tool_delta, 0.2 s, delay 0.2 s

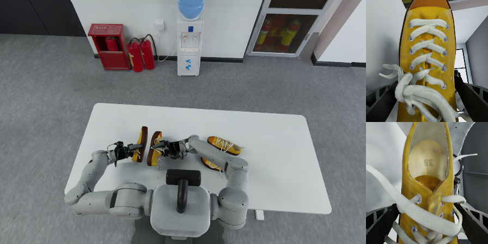R -161 1191 509, -99 11 -13, -13 -99 10, 77. L -232 1191 532, 93 9 35, 12 -99 -7, 77. Camera 1321, 1 86 52, 100 -2 0

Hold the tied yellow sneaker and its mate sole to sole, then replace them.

R495506504492504493459 L490504503495505491460
